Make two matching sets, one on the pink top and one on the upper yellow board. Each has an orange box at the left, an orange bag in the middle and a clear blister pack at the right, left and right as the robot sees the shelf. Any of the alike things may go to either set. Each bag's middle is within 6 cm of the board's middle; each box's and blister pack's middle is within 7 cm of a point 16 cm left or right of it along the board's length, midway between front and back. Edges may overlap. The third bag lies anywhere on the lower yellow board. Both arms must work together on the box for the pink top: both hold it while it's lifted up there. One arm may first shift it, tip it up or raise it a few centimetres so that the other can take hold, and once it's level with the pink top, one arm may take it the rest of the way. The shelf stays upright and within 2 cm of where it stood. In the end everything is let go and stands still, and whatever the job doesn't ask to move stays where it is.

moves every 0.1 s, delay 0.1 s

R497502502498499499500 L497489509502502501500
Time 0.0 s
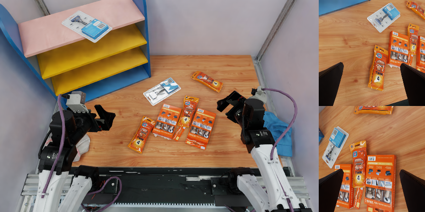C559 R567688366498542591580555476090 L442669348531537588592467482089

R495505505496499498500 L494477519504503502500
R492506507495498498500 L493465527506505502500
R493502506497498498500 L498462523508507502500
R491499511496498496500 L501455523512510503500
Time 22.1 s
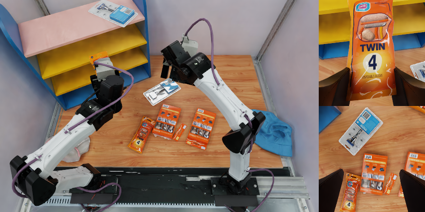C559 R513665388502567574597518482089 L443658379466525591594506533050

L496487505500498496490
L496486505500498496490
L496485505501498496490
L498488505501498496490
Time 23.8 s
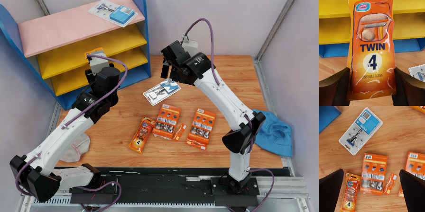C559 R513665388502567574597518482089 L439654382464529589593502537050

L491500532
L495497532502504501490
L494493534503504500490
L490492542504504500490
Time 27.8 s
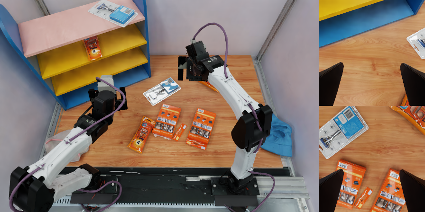C559 R530685402489574566599511503089 L445682376491538592600504508089

R509513530506478500500 L519536467496511500500
R507510526505481500500 L515530473497509500500
R509517528504481499500 L515530472497509500500
R508521528503480499500 L514532471496509500500
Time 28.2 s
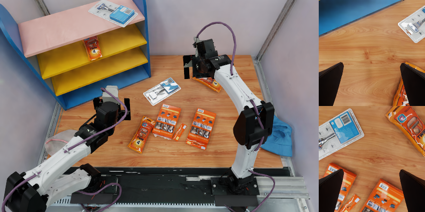C559 R536689408481573566598511517089 L450689368500540592600504498089

R511524531503478499500 L517539465495510501500
R507517526504481499500 L512532472496507501500
R509513529505481499500 L510533472496507502500
R507506532508479500500 L508535471496506503500
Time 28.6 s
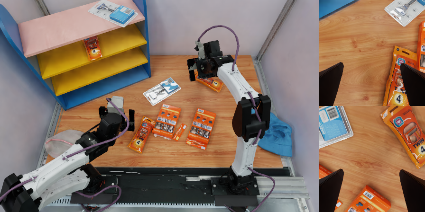C559 R542701413474577558595510529089 L456695360511542590599502487089

R509506538508478500500 L510540465495508503500
R506505531507481500500 L506534472496505503500
R509509530506481500500 L504534473496505503500
R510511527505480499500 L504535472496504503500
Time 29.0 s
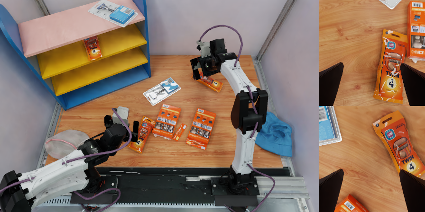C559 R548706422466576555590509543089 L461703351520545587597501477089

R511512529505478499500 L507539467496506504500
R509511522503481499500 L504533473497505503500
R508512516501483500500 L500530478498503503500
R504508512501484500500 L497527482498501503500
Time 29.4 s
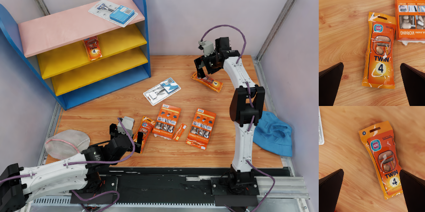C559 R554712430460576552583506555089 L466710342528548583595500468089

R502505512502485501500 L498526482499502503500
R501505510502486501500 L498523485499502503500
R501505507501488501500 L496521488500501503500
R499503505501490501500 L495518491
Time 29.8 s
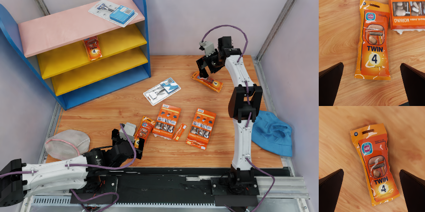C559 R557716434456576548578505563089 L468715337532550580593499464089

R498501504501491501500 L496517492500500503500
R497500504501491501500 L495516493
R498499505501492502500 L495516493501500503500
R499501505501492502500 L495516492
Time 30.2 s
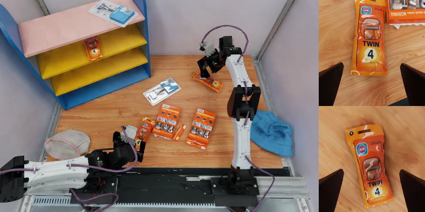C559 R558718436455577546574504567089 L469717335533551579593498462089

R498501501500493502500 L494515494501500503500
R496499499500494502500 L493512497501499503500
R494497497500495502500 L492511500501499502500
R493495499501495502500 L492510500502499503500
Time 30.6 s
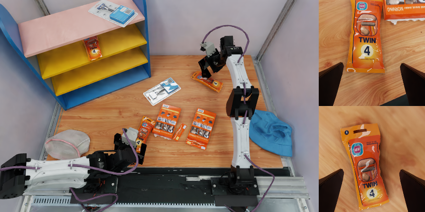C559 R560720436454577544572504569089 L470718333535552578592498461089

R492494500502496503500 L492510500502499503500
R492494501502496503500 L492510499502499503500
R493495500501497502500 L492509500501499503500
R495496501501498502500 L495504500
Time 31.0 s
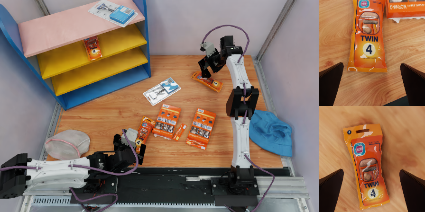C559 R559719436452577543571505570089 L468720333533552579592500461089

R497497501
hold
R499503499
R500503499
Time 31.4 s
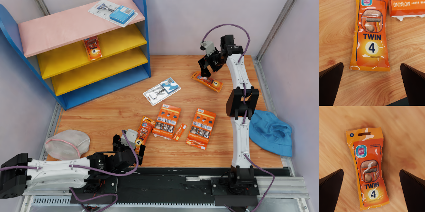C559 R558718436450575543570505571089 L468721333532552579592501462089

R500503499
R501503499
R500503499
R501503499
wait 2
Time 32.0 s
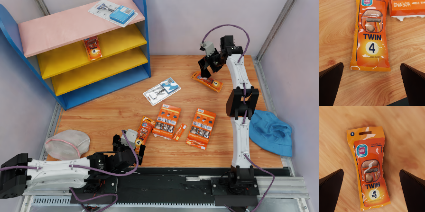C559 R558719436450576542570506571089 L468721333532551579593501462089

R500498502
R500497502
R500497502
R495511504502498499500 L503510508
R489524506502496499500 L506518516500502500500
R488527506501495499500 L508520518
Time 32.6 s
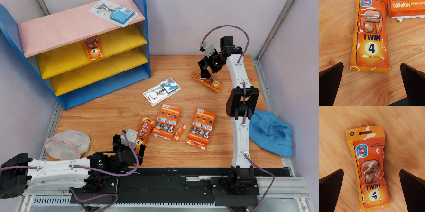C559 R558721436450576541570507571089 L468722334532551580593501462089

R485525510503495499500 L512520517500504499500
R481528512504494500500 L521513516501506495500
R481530511504495500500 L522508513502505493500
R482530509502496500500 L518506511502504493500
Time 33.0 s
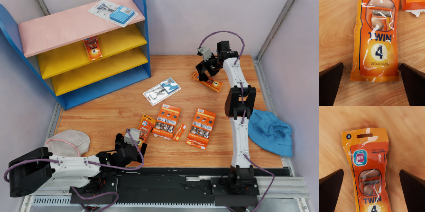C559 R557728437450577540568507573089 L467730338528555579593506463089

R486523506502497500500 L512503505502504495500
R489516506502498500500 L506503501500504497500
R492507505 L503503499499504499500
R493506501 L502503498499503500500
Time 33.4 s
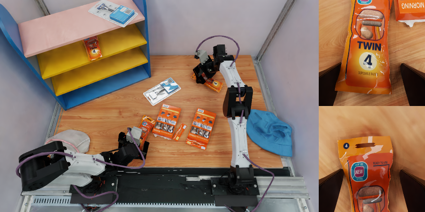C559 R554735439449576541567505574089 L470731341532551580593502462089

R493506500 L501503498499503501500
R493507499 L501503498499503501500
R493507499 L501503499499502501460
R493507499 L500503499499502501460
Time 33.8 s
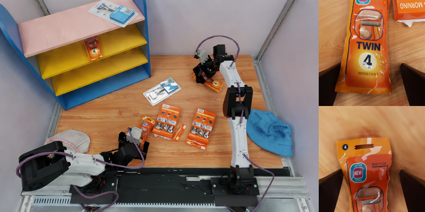C559 R554735440449575541567504574089 L471731341533551580592501461084

R493507499 L499503499499501501460
R495506499 L498503499499500501460
R497506498 L498503498499500501460
R499506498 L498502498499500501460
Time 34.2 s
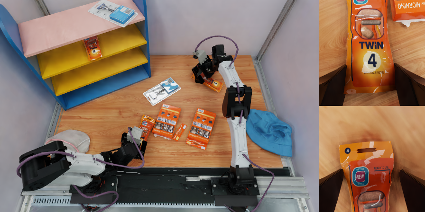C559 R552735440448575541566504575089 L471731341534551579592501460066

R499505498498500500460 L498502498
R499505498498500500460 L498502498
R500505497498500500460 L498494497
R502505496498500499460 L497486496
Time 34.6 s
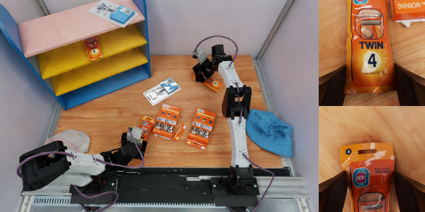C559 R552735440448574542566504575069 L471731341534551579592501460066

R502498493498500499460 L491475498499497501490
R503491490498500499460 L489464503500495499490
R501479485497501499490 L482455512501489498490
R499468479497502500490 L475451518501485498490
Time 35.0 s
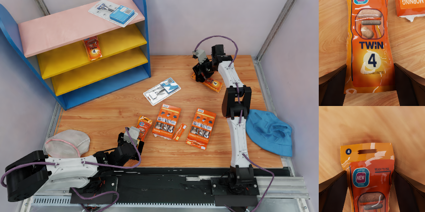C559 R552735440448574542566504575069 L468728339533553578591503459066

R494461476496505500490 L466458522500482499490
R490454475497508501490 L463464521500481500490
R488448480499510502490 L464467521500482500490
R491448489502509502490 L478471515501488499490
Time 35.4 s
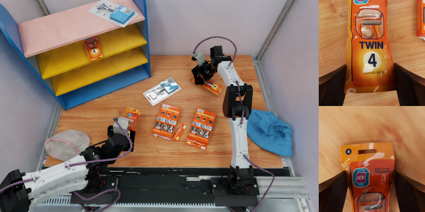C559 R549734433449578536567510574069 L456716346518553583597502477065

R489443494504512503490 L479468517502488498490
R486439494505515503490 L478464520504488497490
R482436489505518504490 L473458525505485496490
R483435497508515503490 L479460522506488496490
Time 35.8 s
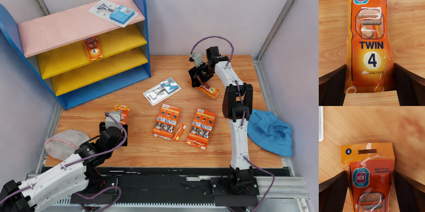C559 R544731426451581534573516567069 L447713349505556583600503492065

R481432500509516504490 L481460521506490497490
R482434501509518505490 L479460522506489498490
R480437494507520505490 L473456526506487498490
R484442496507517505490 L478460524506489498490
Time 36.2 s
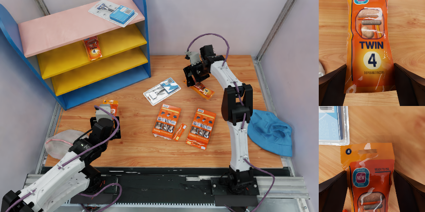C559 R537724421455581537580518557069 L438707354493556583600503506065

R482438497508518505490 L479461523506490498490
R482437496508519505490 L477461523506489499490
R482438493507520505490 L473457526507487499490
R484441494508517505490 L477459524508489499490
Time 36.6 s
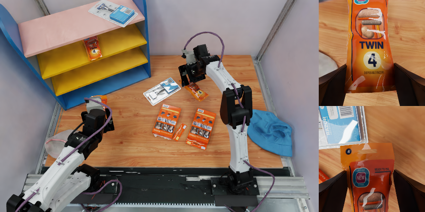C559 R529718417459582541587521545069 L429701359482557580598503520065

R486443494507516505490 L481461522508491499490
R491448494506516505490 L484465519507493499490
R494451495506515504490 L485464519508493499490
R495452495506513504490 L486464519509493500490
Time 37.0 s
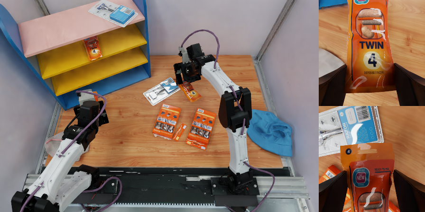C559 R522712414462581544591523535069 L422697363473558577595504530065

R497452496507511504490 L489467517508495500490
R498452497507510504490 L491469516508495500490
R500452498508509503490 L491469515508495500490
R500452499508508503490 L492470514508496500490
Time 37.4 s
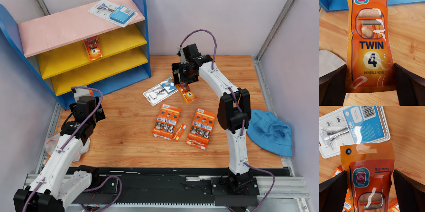C559 R520711412465582545593524528069 L418695365469558575593504535065

R499452499509508503490 L491470514509496500490
R499450500509508504490 L491470515509495500490
R500450502510507504490 L494471514509497500490
R503451504510505504490 L497471514509498501490
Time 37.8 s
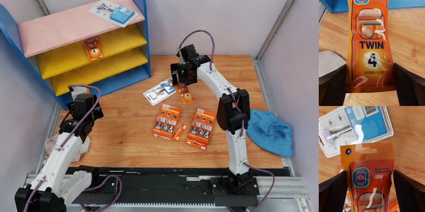C559 R518710410467583545594525524069 L416693366467558574592504539065

R504453505510504503490 L498472512509498501490
R505453506510504503490 L498473511509499500490
R504453506511504503490 L498473511509498500490
R504452507511504504490 L498473511509498501490
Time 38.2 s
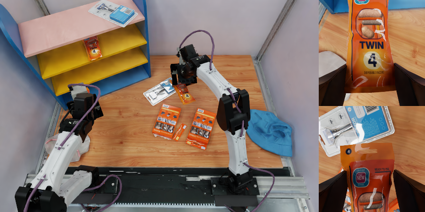C559 R518710410468584545594525522069 L416693366466558574592504539065

R503454507511503504490 L498476510508499501490
R502461507510502503490 L498484507506499501490
R502475505507501502490 L497491505504499501490
R502492504 L498495503503499501490
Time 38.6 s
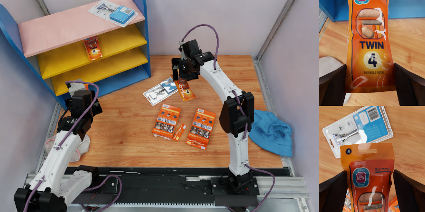C559 R518698411467578552594525522069 L416688368466554577592502539065

R501505503 L499496502
R501509503 L499497501
R501509502
R500509502
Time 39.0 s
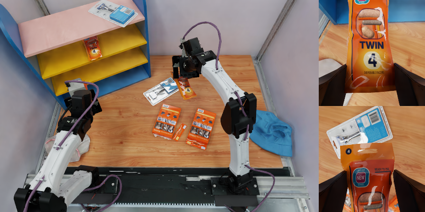C559 R518696411466577554594525522069 L415687369465552578592502540065

R500509501
R500510500
R500510499
R500510499
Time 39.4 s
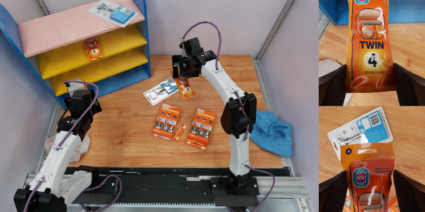C559 R518696412466576555594526523069 L415686369465552578592501540065

R500509499
R500507499
R500506499
R500503499
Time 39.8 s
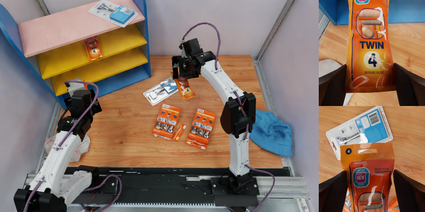C559 R518697412466577554594525522069 L415686369465552578592501540065

hold
hold
hold
L494502513
L488504527
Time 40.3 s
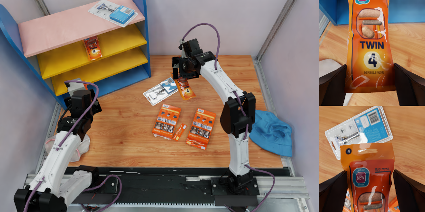C559 R518698411466577554594525522069 L415686369465552578592502540065

L483505540
L490501535
L493498537502504498490
L493493539504504498490
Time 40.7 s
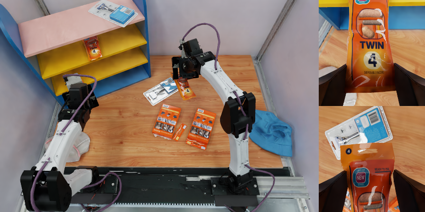C559 R518698411466577554594525522069 L409690377462555574590504543065

L488491548505504498490
L491497537504503499490
L492500535503504499490
L491499537503504499490
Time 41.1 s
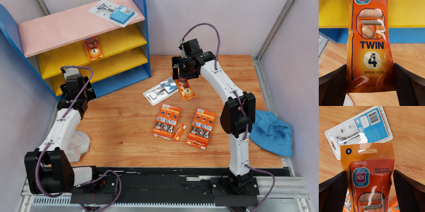C559 R518698411466577554594525522069 L405690387462554575590503543065

L490497540503503499490
L488502541503503499490
L490505538503503499490
L492505532503503499490
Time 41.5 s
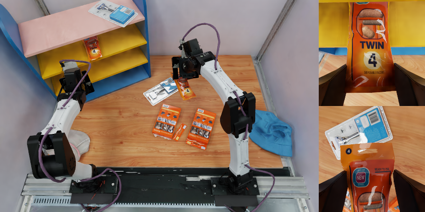C559 R518698411466577554594525522069 L401692397463554575590503543065

L494504526503503499490
L498502517503503499490
L501501510502503499490
L502501507501503499526
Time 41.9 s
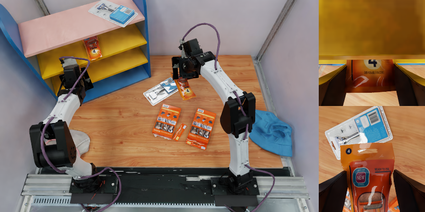C559 R518698411466577554594525522069 L398694404463553576591502542065

L502501506501502499526
L502501506501502499524
L502501505
L502502504
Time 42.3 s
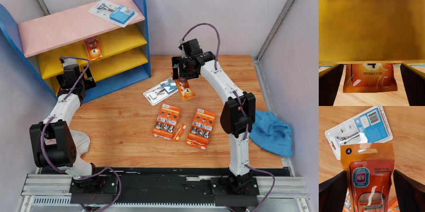C559 R518698411466577554594525522069 L398693404463552577591502542089

L502502504
L501500503
L504498493
L508495483
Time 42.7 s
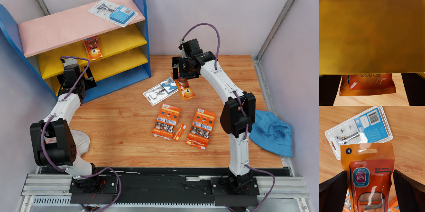C559 R518698411466577554594525522069 L399694405465553577591501540089

L515494470
L521493457500501500500
L520498457
L525503458497502501500
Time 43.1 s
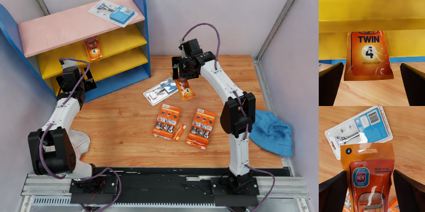C559 R518698411467577554594525522069 L402689400466549580592500539089

L528509459496502501500
L528515459494502502500
L531513460495503503500
L531510463496503503500
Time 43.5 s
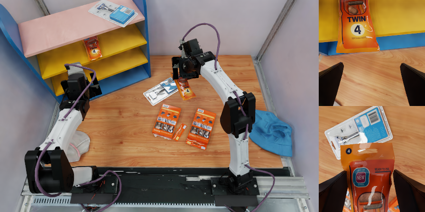C559 R518698411467578554594525522069 L411686391470547583594502533089

L533512463496504504500
L535513465496505505500
L535513466497506506500
L535514467497506506500
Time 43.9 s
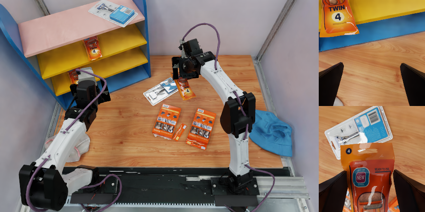C559 R518698411467578554594525522069 L424684384477544587597505523089

L523515473496503506500
L521515473496502506500
R499499500 L522515473497502507500
R499499499500501500490 L530514470497505508500
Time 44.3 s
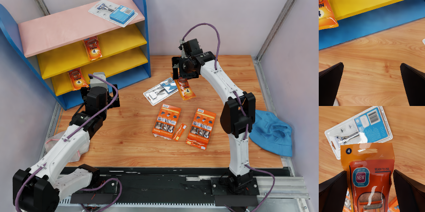C559 R518698411467578554594525522069 L436682378484541590599509513089

L521514474497503507500
R493499495499505501490 L518513475498502507500
R487498490498508502490 L519513475498502508500
R481497485497511503490 L528512472499505508500
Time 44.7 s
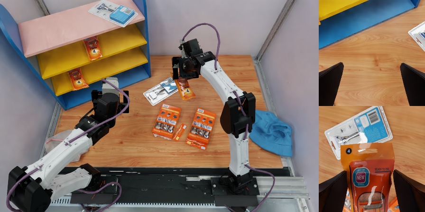C559 R518698411467578554594525521069 L448682373492539592599513504089

R481497485497510503490 L519512477498503507500
R478496481496513503490 L517511479499502508500
R478495479496516504490 L518511479499502509500
R475494476496519504490 L529508476500505509500
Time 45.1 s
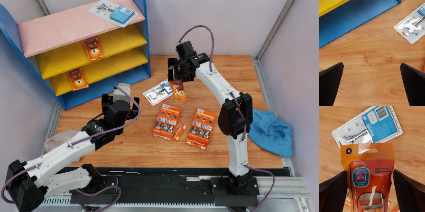C559 R512698408470579554595528513069 L458682367499537593598518494089

R479493479497516504490 L521506480500503507500
R479491478497517504490 L519501483502502507500
R481490478497518504490 L520498483503502507500
R480489477497520504490 L527498480503504507500
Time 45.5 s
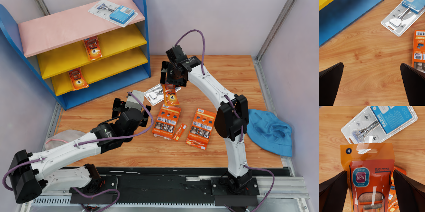C559 R504699403474580554595531500069 L470683361506537593596524484089

R481487480498517504490 L522499483502503506500
R483485483499516504490 L515499486502502506500
R487485488500515504490 L511499488502501506500
R489487490500514503490 L510499488502501506500
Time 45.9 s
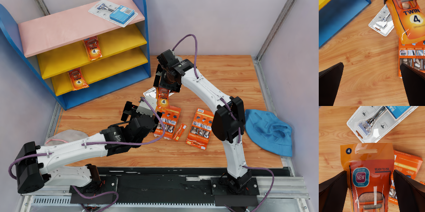C559 R497698397479582553593533487069 L480682356513535593593528477089

R490490490500512502490 L509501489502501506500
R491492491500510502490 L505501491502500506500
R492495493500509501490 L502501492502499505500
R494497494499508500490 L501500493502499505500
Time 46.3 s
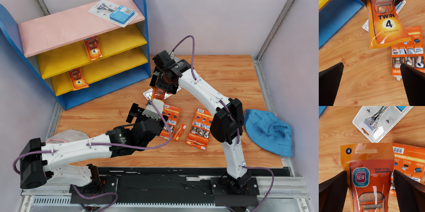C559 R494696395481582554591535479069 L485682353516535592591530473089

R494497495500507500490 L501500493502499505500
R494499495499507500490 L500500494502499505500
R494503493499507499490 L501501494502500505500
R496503494499506499490 L498501495502499505500
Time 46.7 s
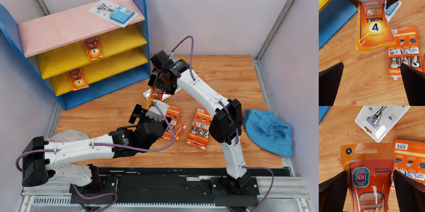C559 R493694394482582555589537474069 L488681352517534592591531471089

R497502496500505499490 L496501496502499504500
R499502498500504499490 L495500497502498504500
R500502499500503499490 L494499498502498503500
R500502499500503498490 L494500498501498503500
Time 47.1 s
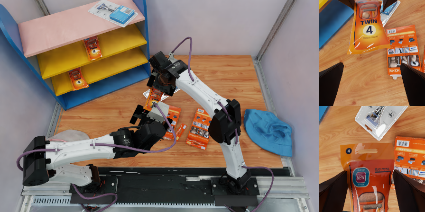C559 R492694393483582554589537472069 L489681352518534592590532470089

L494500497501498503500
L495500498501498503500
R499501499 L495500498501498503500
L496501499
